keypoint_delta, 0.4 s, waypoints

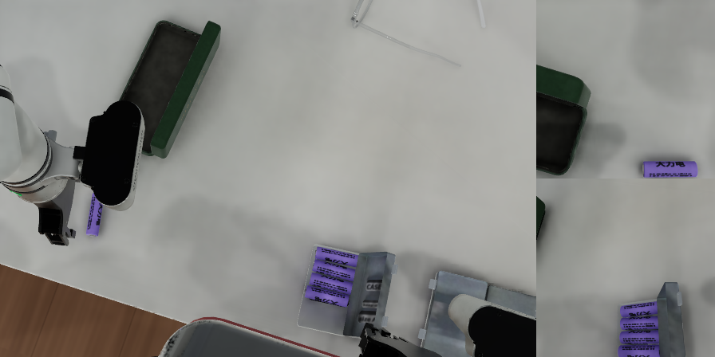R 115 959 54, -35 83 43, 87 46 -19, 9. L -220 964 200, -1 100 0, -11 0 -99, 58. Camera 1017, 0 97 23, 100 0 0

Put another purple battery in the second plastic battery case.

R500500500505503499495498501 L518530497501500494503500503
